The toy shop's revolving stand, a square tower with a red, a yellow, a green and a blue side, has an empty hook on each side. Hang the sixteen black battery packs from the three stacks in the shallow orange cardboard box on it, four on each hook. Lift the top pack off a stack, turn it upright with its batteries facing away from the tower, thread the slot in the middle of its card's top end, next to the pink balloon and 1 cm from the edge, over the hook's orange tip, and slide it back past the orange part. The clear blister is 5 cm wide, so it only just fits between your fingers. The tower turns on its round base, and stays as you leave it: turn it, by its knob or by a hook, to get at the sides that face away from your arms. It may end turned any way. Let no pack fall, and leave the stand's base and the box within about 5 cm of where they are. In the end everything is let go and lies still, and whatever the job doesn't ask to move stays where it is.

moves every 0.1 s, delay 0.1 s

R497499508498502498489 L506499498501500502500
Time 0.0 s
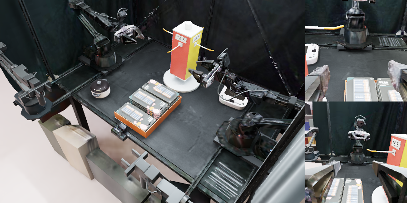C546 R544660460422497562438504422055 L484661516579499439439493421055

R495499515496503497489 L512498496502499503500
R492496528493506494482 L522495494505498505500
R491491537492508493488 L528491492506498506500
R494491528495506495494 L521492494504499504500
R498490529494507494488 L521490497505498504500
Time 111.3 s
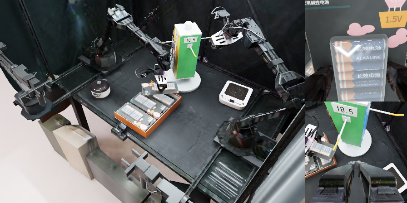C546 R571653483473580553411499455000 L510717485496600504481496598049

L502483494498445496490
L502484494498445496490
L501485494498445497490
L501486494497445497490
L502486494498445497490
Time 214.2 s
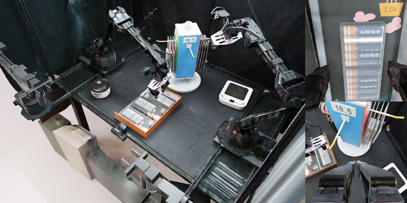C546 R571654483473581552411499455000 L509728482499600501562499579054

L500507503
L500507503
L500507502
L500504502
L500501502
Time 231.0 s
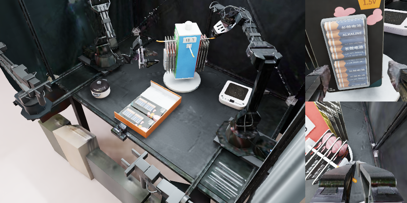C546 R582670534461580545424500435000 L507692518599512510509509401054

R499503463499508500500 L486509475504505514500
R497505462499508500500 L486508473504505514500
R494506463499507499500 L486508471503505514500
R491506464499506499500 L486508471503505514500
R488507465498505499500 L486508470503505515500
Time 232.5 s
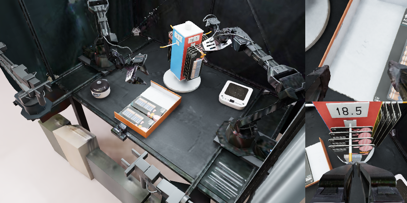C546 R564668495470578555411498455000 L492702484573568499478522405054

R481512491497500497500 L486511466503506514500
R482512493497500497500 L486510466502506514500
R483512495497500497500 L486511466502506514500
R484513496497500497500 L487511468502506514500
R485512497497499497500 L487510469502505514500
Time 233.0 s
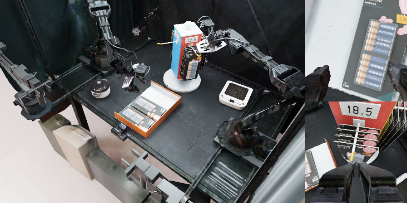C546 R558667491471578555410498456000 L488706471557582497466521408054

R486512498497499497500 L488509469502505514500
R487512498497500497500 L489509470502505514500
R488512499497500497500 L490509472502505514500
R488512499497499497500 L491508473502505514500
R496508497497498497500 L492508474502505514500
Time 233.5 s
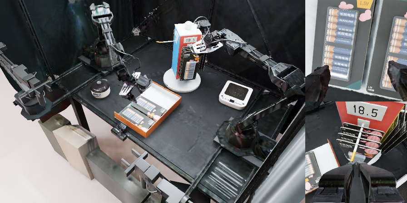C546 R554667490472578555410498457000 L483711459538592498455517413054

R503502494497498497500 L492508475502505514500
R511496493498499497500 L493508477501505514500
R515490494 L493508478501506513500
R523483496 L493507480501506513500
R528479497 L493507481501506514500
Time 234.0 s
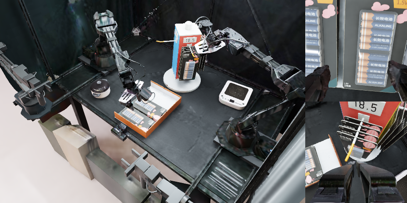C546 R557665486472580553411499454000 L480716450518598500445510417054

R531477497 L494507482501505514500
R527480497 L496506485501505513500
R518487499 L497502489500503509500
R511494502 L499507493499502504500
R506498503 L500512496
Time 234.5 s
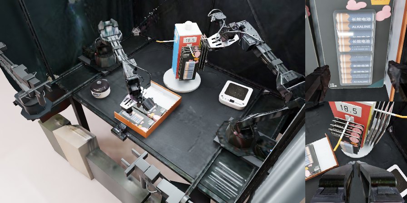C546 R568656483472580554411499455000 L478720445500600504439503421054

R505499504 L500513496
R504500504 L500514499
R503501505 L500512500
R503501505 L500511500
R503502505 L500510500
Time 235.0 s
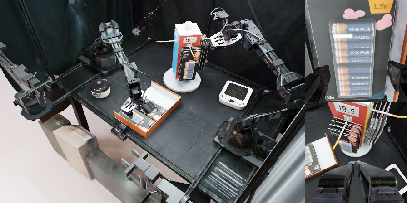C546 R570654482472580554411499455000 L478725444500600502438502421054

R503502505 L500509500
R503502505 L499509501
R502502505 L500508500
R501502505 L500505501
R500503506 L499503500
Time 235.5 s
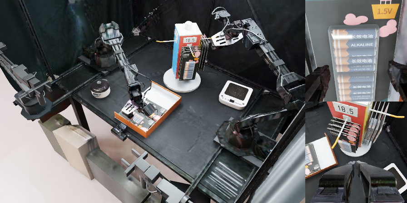C546 R571653482472580554411499455000 L479729444500600502438502421054

R500503506
R500504506
R500504506
R500505506
R500503504 L498500500
R501502503
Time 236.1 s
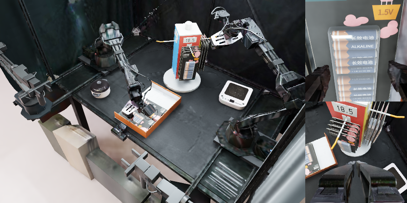C546 R571653483472580553411499455000 L479729444499600502438501421054

R500500501 L500498500
L500497500
L500497500
L500498500
L500498500
L500497499
L501497499
L500497499
L500497499
L500497499
L500497499
L500498499
hold
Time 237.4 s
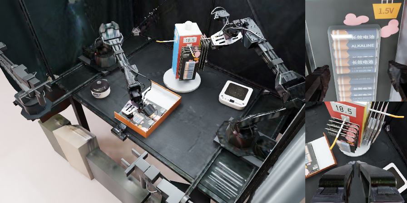C546 R571654483473580553411499455000 L479729444499600502438501422054

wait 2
L503500500
L506501501500501500500
L505501501
L505502501
L503505500
L502507500
L502510500
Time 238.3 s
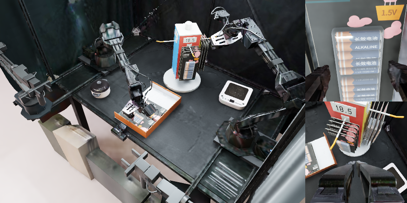C546 R571654483473580553411499455000 L480729444499600502437501422054

L501513501
L501514502
L500516503
L500518504
L500517505
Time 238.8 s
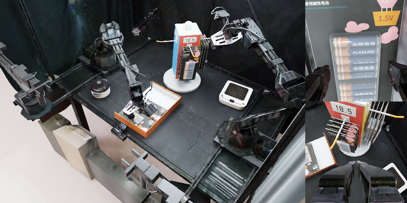C546 R571654483473580553411499455000 L480730443500600500437500422054

L499516505503500501500
L499514505503500501500
L499514505503500502500
L499514505503500502500
L499514505503500501500
L500510504
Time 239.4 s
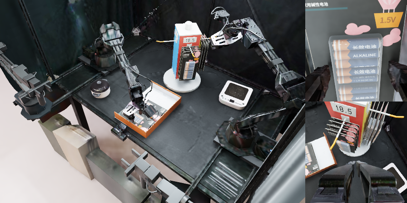C546 R571654483473580553411499455000 L480731443500600500437500422054

L500509504
L500508504
L500503504
L500497504
L501494503
L500491502
L502491500
L503492499
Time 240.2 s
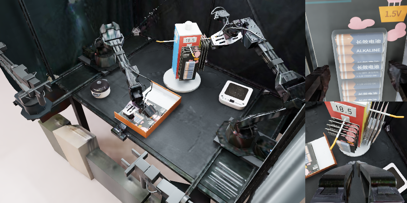C546 R571654483473580553411499455000 L479732445499600503437502422054

L504493497
L504493497
L503496497
L503499497
L503501497
L501504498
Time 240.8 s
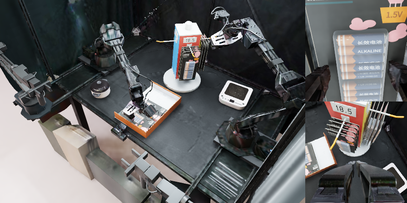C546 R571654483473580553411499455000 L480732445499600503437502422054

L501505500
L501507500
L501507500
L500506500
L500503500
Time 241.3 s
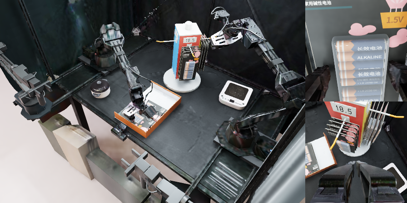C546 R571654483473580553411499455000 L480733445499600502437501422054

hold
hold
L500501500500500500482
L500501500500500500482
L500501500500500500488
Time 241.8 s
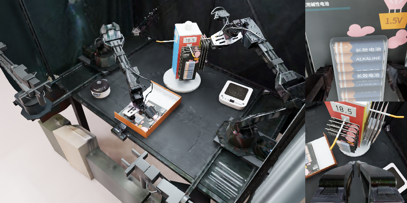C546 R571654483473580553411499455000 L480734445499600502437501422049

L500501500500500500488
L500501500500500500488
L500495500
L500489500
L500477500
L501467500
L502452496
L503442494496500499490
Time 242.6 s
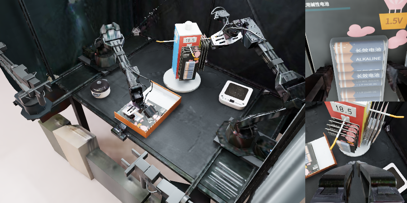C546 R571654483473580553411499455000 L479731446498600506437503422049

L504441496495499495490
L504445500495498492490
L504453507493495486490
L504461514493492481490
L502468520493492478490
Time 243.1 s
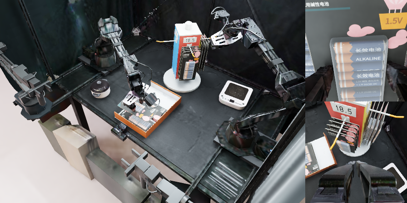C546 R571654483473580553411499455000 L482715449508600503441507419049

L501472524493492477490
L503472529493492477490
L504473532493492477490
L506475536493493478490
L506475536493493478490
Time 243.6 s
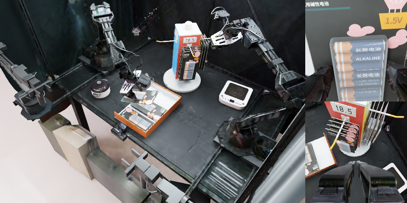C546 R571654483473580553411499455000 L483707460537593500456517412049

L504481524495496484490
L503483524496496485490
L504483530496495483490
L503484525496496486490
L504484526496496485490
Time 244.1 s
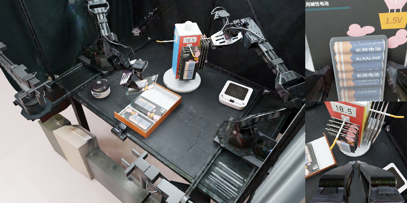C546 R571654483473580553411499455000 L486701474560580499470521407049

L505485531496495482490
L504486524496496485490
L505487526497496485490
L506488532496495482490
L505490526497496485490
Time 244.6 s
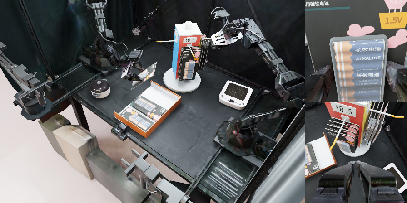C546 R571654483473580553411499455000 L487696486575566499482520404049

L506490527497496484490
L507490532497495482490
L505491524498496486490
L506492525498496484490
L507492530496494481490
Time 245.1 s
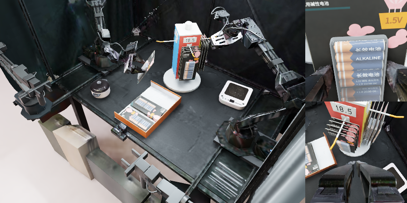C546 R571654483473580553411499455000 L490693501589546503495517402049

L509490535495493478490
L510490533496494478490
L507493522499496484490
L508494519499496485490
L508495517498496485490
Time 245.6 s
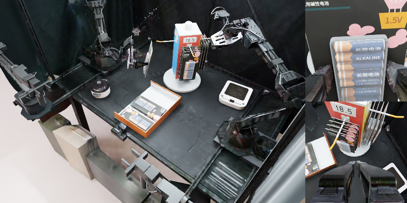C546 R571654483473580553411499455000 L493690512597523508506509401049

L509496518498495485490
L506498512500497490490
L507499507501498493490
L508499504501499495490
L509499505501498495490
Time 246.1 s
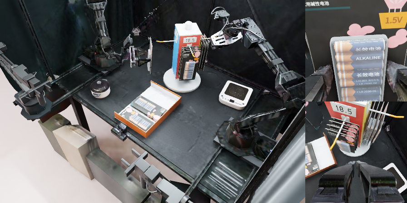C546 R571654483473580553411499455000 L496689518599508512511503401049

L508500505501498495490
L508500505501499496490
L508499504501499496490
L508500504501499496490
L505501502501499497490
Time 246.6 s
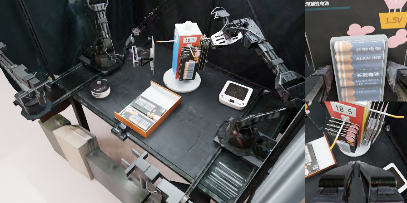C546 R571654483473580553411499455000 L500688520599503513513502401049

L502500501
hold
hold
hold
hold
hold
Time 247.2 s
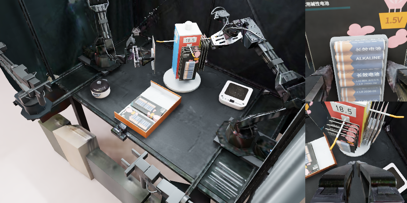C546 R571654483473580553411500455000 L500688520599502514514502401049

hold
hold
hold
hold
L503500501
L507500501500499502490
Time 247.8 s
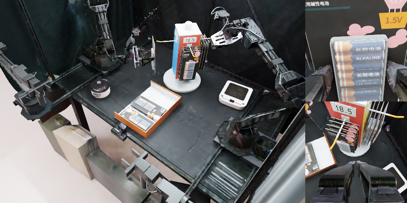C546 R571654483473580553411500455000 L500688520599501514514502401049

L510501502
L513500501
L514500499
L515502499
L518502499
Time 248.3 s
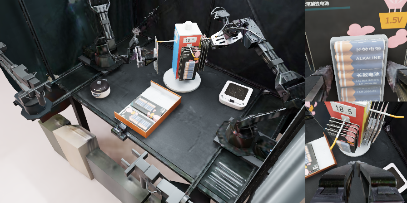C546 R571654483473580553411500455000 L505690522599502515515503401049

L522501500
L530500501
L533498501
L528498501
L524498500
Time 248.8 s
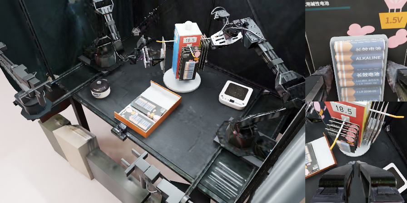C546 R571654483473580553411500455000 L515691523599503515515504401049

L521498499
L519498499
L516498500
L514498499
L512498500
